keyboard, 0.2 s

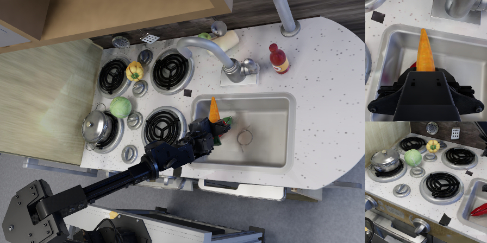R -269 658 197, 4 85 53, 100 -6 2, 26. Camera 765, -45 85 28, 88 47 0

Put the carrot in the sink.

> d25 f32 s13 x10
